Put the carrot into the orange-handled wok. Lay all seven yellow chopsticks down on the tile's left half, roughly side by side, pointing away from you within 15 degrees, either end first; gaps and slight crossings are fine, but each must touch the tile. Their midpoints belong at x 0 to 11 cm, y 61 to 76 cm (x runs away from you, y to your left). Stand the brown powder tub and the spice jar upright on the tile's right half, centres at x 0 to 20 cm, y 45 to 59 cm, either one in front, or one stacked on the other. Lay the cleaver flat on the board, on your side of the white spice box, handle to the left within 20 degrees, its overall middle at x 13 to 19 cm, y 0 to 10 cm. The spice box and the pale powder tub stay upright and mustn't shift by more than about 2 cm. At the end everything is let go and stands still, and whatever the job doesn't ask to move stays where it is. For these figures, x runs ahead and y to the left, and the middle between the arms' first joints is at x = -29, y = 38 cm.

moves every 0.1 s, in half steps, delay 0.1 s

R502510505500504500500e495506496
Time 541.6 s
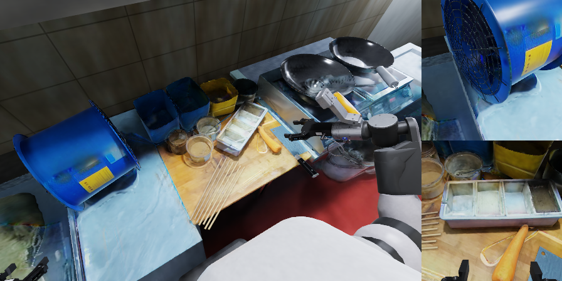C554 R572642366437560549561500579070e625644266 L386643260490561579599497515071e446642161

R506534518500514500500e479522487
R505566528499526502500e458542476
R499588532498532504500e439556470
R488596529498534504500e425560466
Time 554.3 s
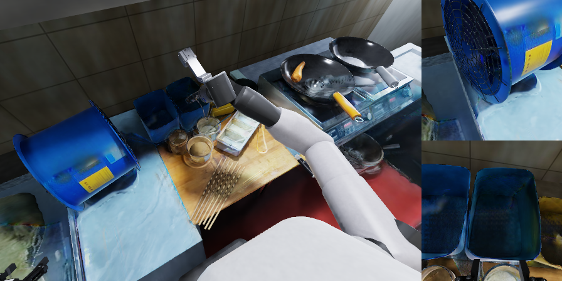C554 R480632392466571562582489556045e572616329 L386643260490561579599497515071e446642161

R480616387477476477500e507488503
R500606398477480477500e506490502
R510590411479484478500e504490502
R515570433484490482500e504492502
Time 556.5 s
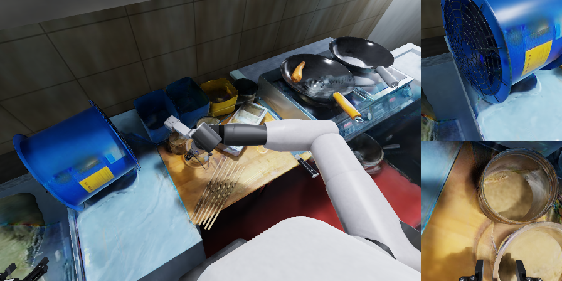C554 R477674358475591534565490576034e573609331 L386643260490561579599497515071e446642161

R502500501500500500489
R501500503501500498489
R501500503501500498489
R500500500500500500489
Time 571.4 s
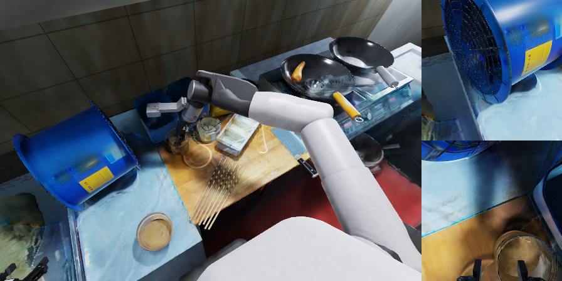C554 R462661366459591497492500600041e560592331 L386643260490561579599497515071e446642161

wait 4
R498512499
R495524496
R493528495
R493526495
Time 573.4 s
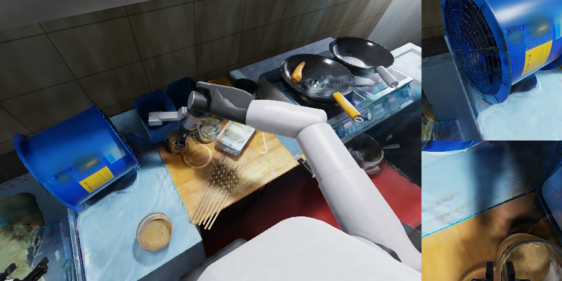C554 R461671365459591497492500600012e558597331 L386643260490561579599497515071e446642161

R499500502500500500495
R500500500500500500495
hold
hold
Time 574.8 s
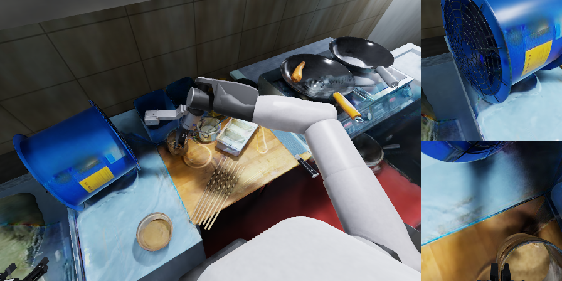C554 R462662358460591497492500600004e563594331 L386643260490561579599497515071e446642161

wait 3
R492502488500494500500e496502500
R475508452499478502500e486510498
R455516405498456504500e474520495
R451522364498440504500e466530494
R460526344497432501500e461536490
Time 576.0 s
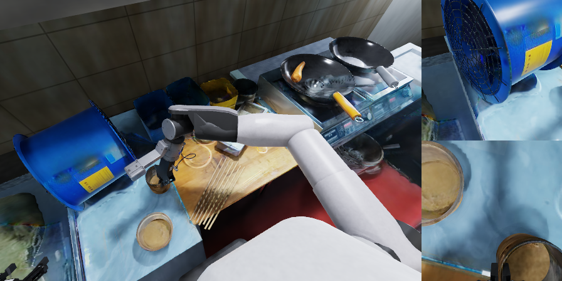C554 R453668318470591472430499572004e553603329 L386643260490561579599497515071e446642161

R500504470500488500500e493508497
R499502491
R500500496
hold
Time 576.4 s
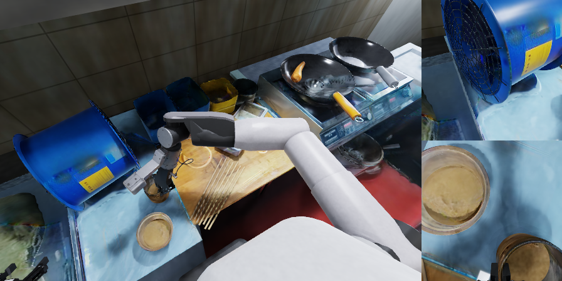C554 R453669312473591470424500565004e551605328 L386643260490561579599497515071e446642161

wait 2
R499512497
R499522497
R501522498
R503518499e497488501
R500510500500498500519e497484501
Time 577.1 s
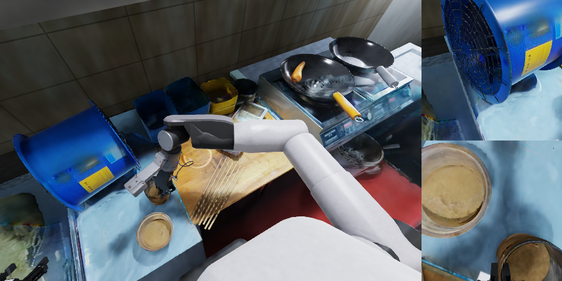C554 R453672311473591469424500565004e551606328 L386643260490561579599497515071e446642161

R501502507503498499519
R500500504500500500513
hold
hold
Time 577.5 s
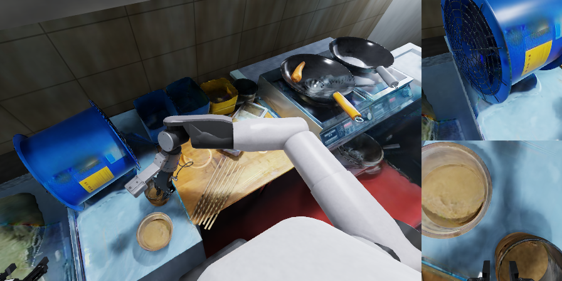C554 R453673311473591469424500565021e551604328 L386643260490561579599497515071e446642161

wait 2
R506468502
R511432505
R530422517502500501514
R551434524502500501514e554444516
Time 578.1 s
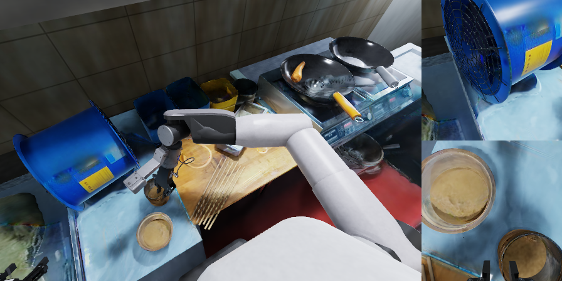C554 R456665312474591468424501564024e553600329 L386643260490561579599497515071e446642161

R562442528502502501519e564442514
R564442534504502502513
R537464520502500501507
R509488508
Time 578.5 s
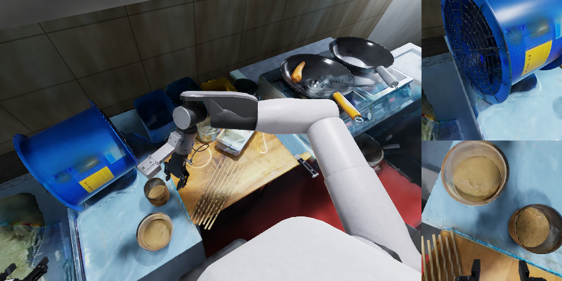C554 R467654317474591468424501565045e564591331 L386643260490561579599497515071e446642161

hold
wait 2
R500502504501500503500e506504500
R499504517502498512500e523520503
R503508538503498523500e548542505
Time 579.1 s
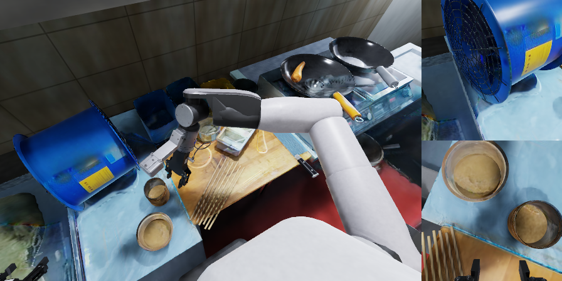C554 R467653318472591469423498564045e567592332 L386643260490561579599497515071e446642161

R512514559506500531500e574560501
R527520579510502537500e595572492
R547520598518504540500e613576480
R577522615527508538500e628570463
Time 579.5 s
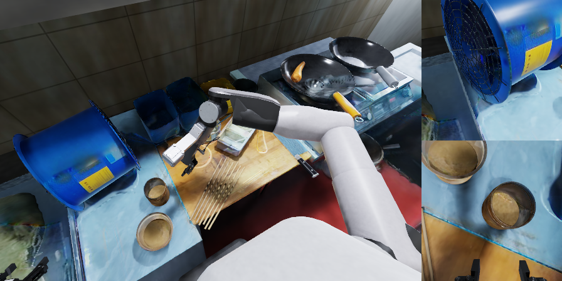C554 R470655332451584477426473561045e581603330 L386643260490561579599497515071e446642161

R609520622536508533500e638556445
R641518618543506522500e642536432
R664514604549500512500e638510419
R676508581555492499500e628482413
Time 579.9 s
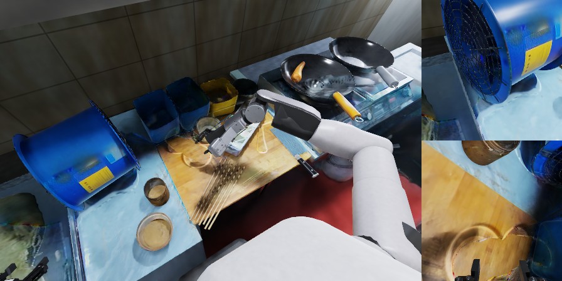C554 R492657357433574503436440548045e608612320 L386643260490561579599497515071e446642161

R678502551555486484500e613456413
R666496523552476474500e593434420
R646494499545468465500e569418429
R625496481537466459500e548412444
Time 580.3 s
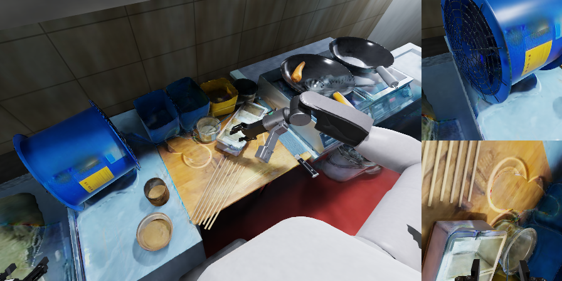C554 R526656367439576523424436510045e629603304 L386643260490561579599497515071e446642161

R600492475528464460500e529418456
R574490475521468465500e515426469
R558502470514472467500e504434480
R536510476505484478500e499458491
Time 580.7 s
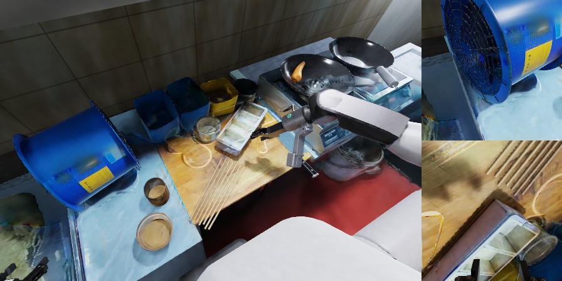C554 R544654363454585526412458479045e635589295 L386643260490561579599497515071e446642161

R512504492501494492500e499484497
R503502497
hold
hold
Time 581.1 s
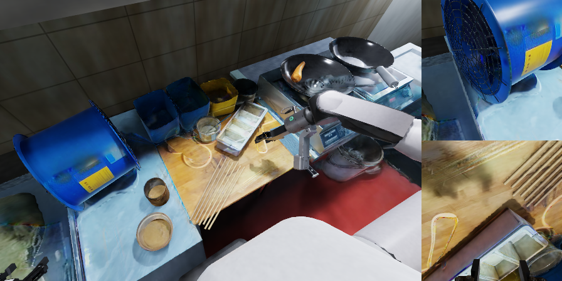C554 R547655361458587525410464474045e635584294 L386643260490561579599497515071e446642161

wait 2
R509506504e500496500
R534522512499496493500e497486501
R571546521497490481500e491472505
R603566519494486474500e485462509
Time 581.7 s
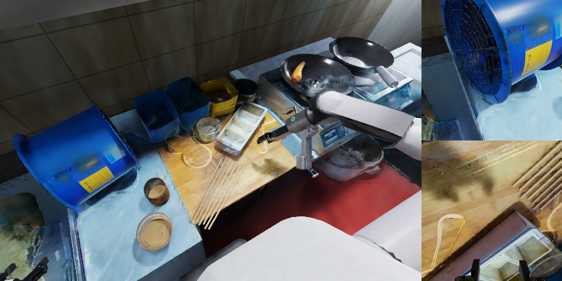C554 R552658362460589523410467471045e634582295 L386643260490561579599497515071e446642161

R630578505486484466500e479456515
R645576492480484461500e472456521
R647564482474486459500e467460527
R634550476473488462500e465468531
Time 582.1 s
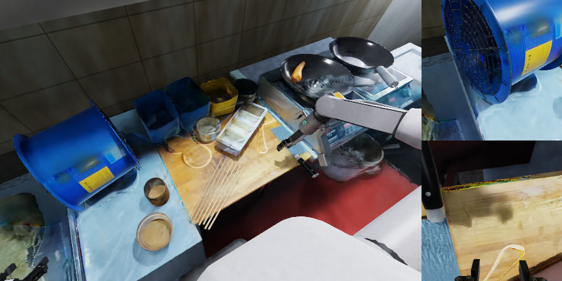C554 R577672362480598509409485461045e630574297 L386643260490561579599497515071e446642161

R607532478478492471500e469476526
R568518483486498481500e480486516
R528506495495500491500e492494508
R507502499
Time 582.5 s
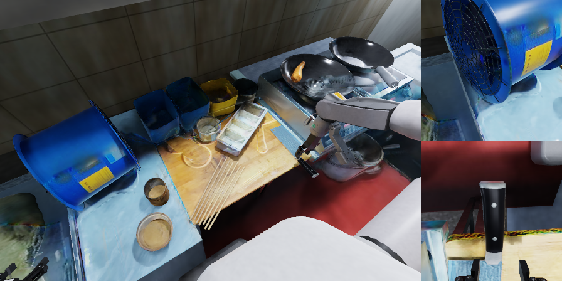C554 R595677358498600496409496458045e625569302 L386643260490561579599497515071e446642161

hold
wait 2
L504500506e497500501
L517500527503506499500e493502506
L537500552505514498500e486502513
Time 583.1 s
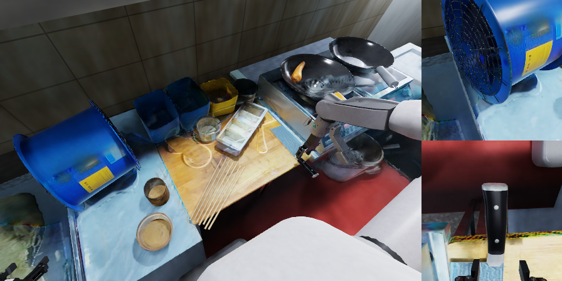C554 R596677358498600495410496458045e625569302 L387643261491561579599497514071e445642162

L554498573506520496500e478502521
L573498589507524494500e471502527
L589498598509526495500e468502530
L606498599508530492500e466500534
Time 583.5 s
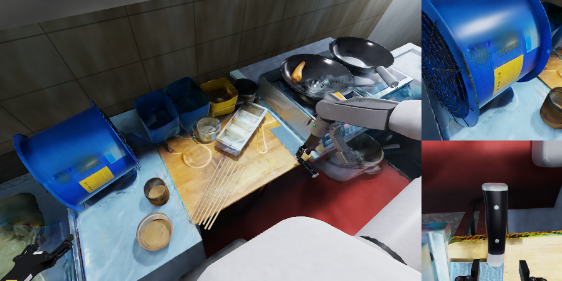C554 R596677358498600495410496458045e625569302 L399643277504557582600493500071e441643166

L619500594506532492500e461496536
L625502585503532493500e461492536
L629506574501530492500e461490536
L629508559499528491500e464488535
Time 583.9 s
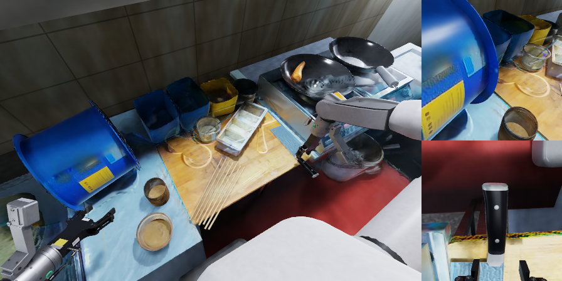C554 R596677358498600495410496458045e625569302 L423644295525553581597486479071e434642173

L625514542495528491500e466486534
L614518529494526493500e467484532
L600522516492520494500e472484525
L586522508491516496500e475486522
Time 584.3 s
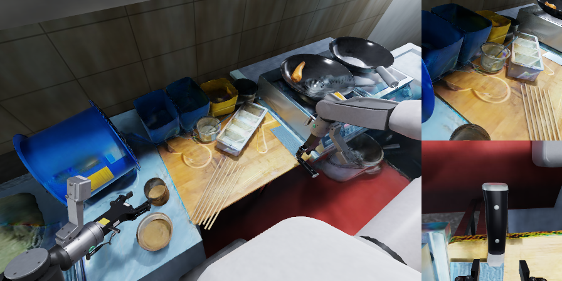C554 R596677358498600495410496458045e625569302 L448647303543553573590479462071e427639179

L569520501493514497500e480486517
L549516497494510498500e486490513
L527510498496506498500e492494509
L511502500e495496507
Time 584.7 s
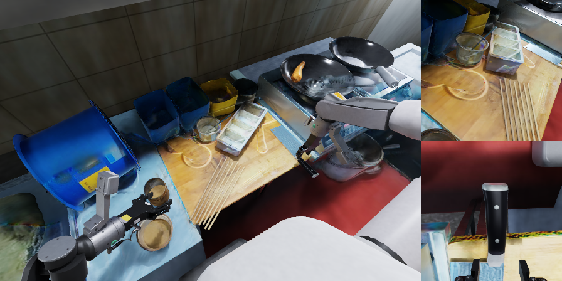C554 R596677358498600495410496458045e625569302 L460651304550555567586474456071e424637182

hold
hold
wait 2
L504500502e498500504
L512498507500502496500e498504510
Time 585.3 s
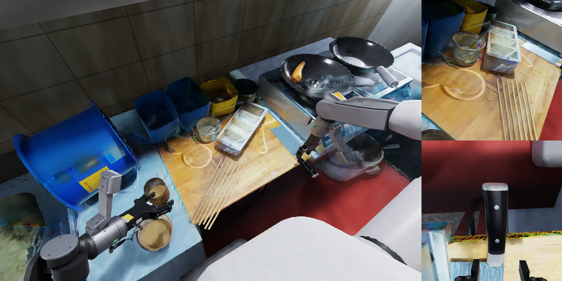C554 R596677358498600495410496458045e625569302 L461651304551555566586474456071e423637183

L523494516501504492500e498508521
L535490526503504488500e498514532
L549486534503506484500e498516540
L562484539501510481500e497516553
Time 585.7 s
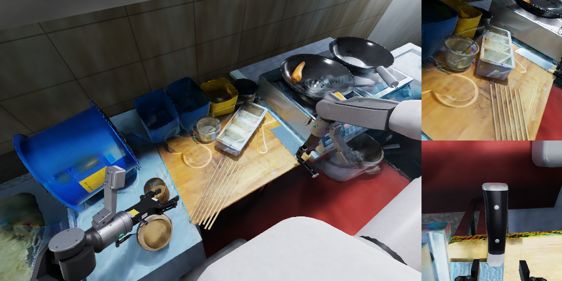C554 R596677358498600495410496458045e625569302 L466650307556551565583468454071e423638187

L571482543501512481500e495514563
L583482544500514480500e496510572
L594482544497516481500e494506580
L602484541495518485500e495498589
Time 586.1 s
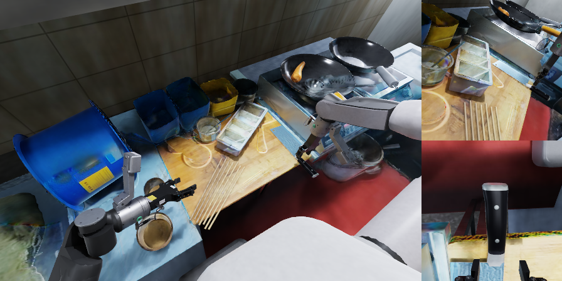C554 R596677358498600495410496458045e625569302 L482647316568543559573456447071e422641200

L611488536494520489500e494488595
L613496530492522492500e495478600
L612506523489522500500e498466603
L606518517486520507500e499456604
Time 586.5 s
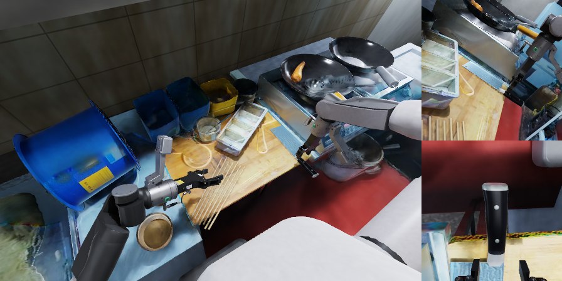C554 R596677358498600495410496458045e625569302 L504646322579540546561447441071e421637219

L596530510484520513500e502444603
L580544506483518519500e506434598
L559558505485514526500e509426591
L535568504487510531500e512420583
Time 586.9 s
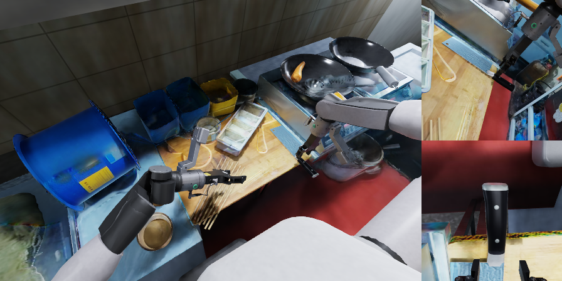C554 R596677358498600495410496458045e625569302 L522654324579552531559445441071e422626239

L510572507487506536500e516414574
L486574512487502540500e520412565
L464570519491500542500e524414556
L447562523494496541500e524418545
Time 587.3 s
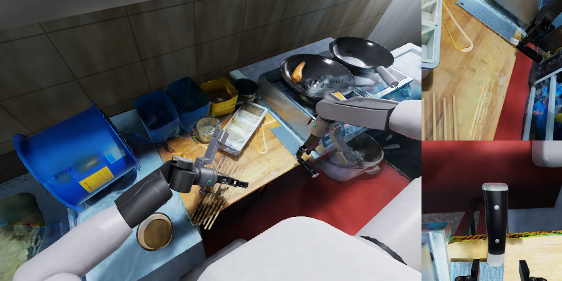C554 R596677358498600495410496458045e625569302 L523669326564574522570455445071e425610253

L434550527497494538500e524424536
L430538527500494535500e523430527
L429528529500492530500e522440520
L440518524500494526500e519452517
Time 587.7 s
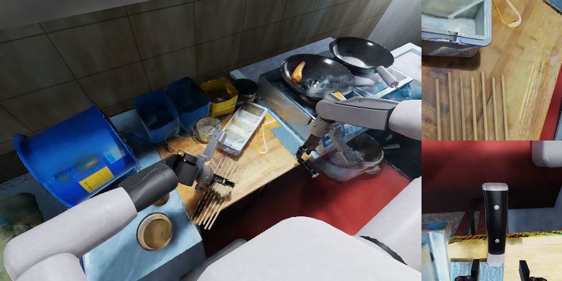C554 R596677358498600495409496458045e625569302 L510679330542588522582473450071e429595260

L453510519502494520500e515466511
L474504511502498512500e508480506
L492502503e506492502
hold
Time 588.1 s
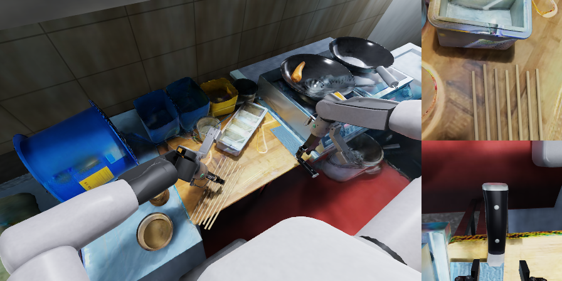C554 R596677358498600495409496458045e625569302 L501681334531592524587483453071e432589262

hold
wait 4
L500504500
L500506500
L501510498
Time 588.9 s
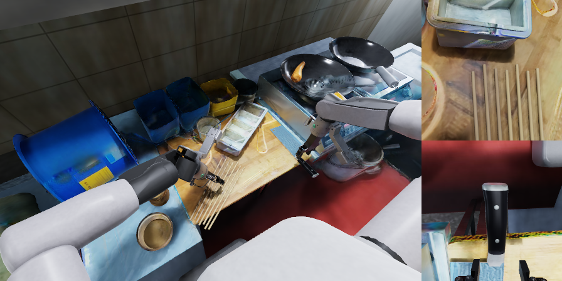C554 R596677358498600495409496458045e625569302 L501681334531592524586484452071e432589262

L501510498
L501510498
L502510501
L502512501
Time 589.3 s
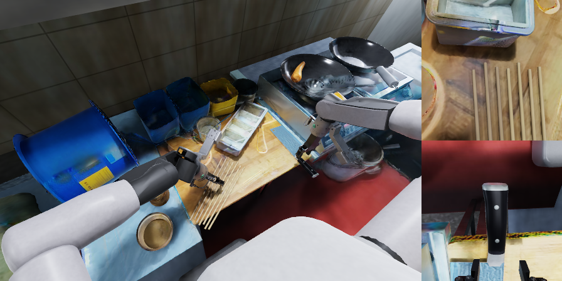C554 R596677358498600495409496458045e625569302 L501683334531592524586484452071e432590262

L503510499
L501508498
L500508500
L502510501
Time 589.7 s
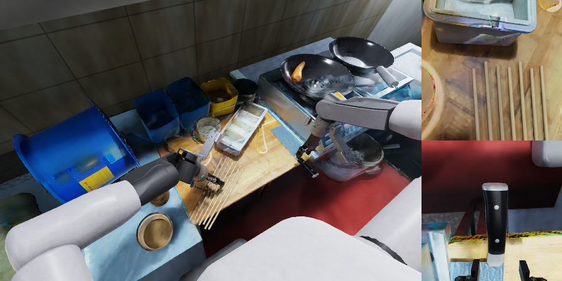C554 R596677358498600495409496458045e625569302 L501685334531592524586484452071e433591263

L503510499
L503510499
L501510498
L501512498
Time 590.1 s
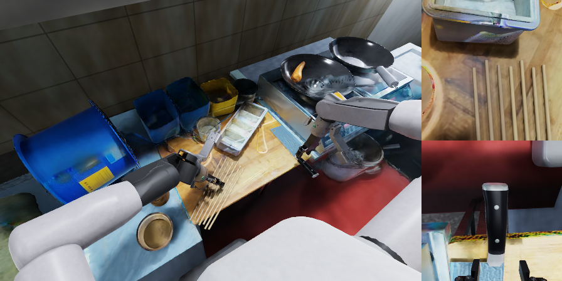C554 R596677358498600495409496458045e625569302 L501686334531592524586484452071e433592263

L501514498e498518499
L500516496e498520499
L500500500500500500500
L500500500
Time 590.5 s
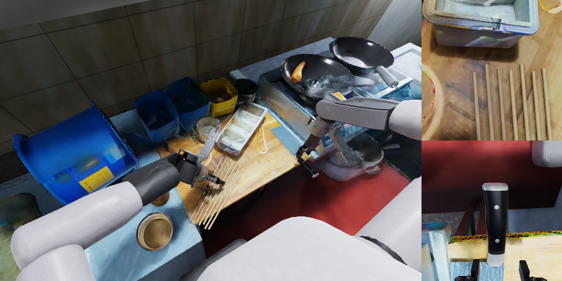C554 R596677358498600495409496458045e625569302 L501686335531592525586485452071e433592263

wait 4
L510500491
L518500484498498499500
L522500479
L522500483
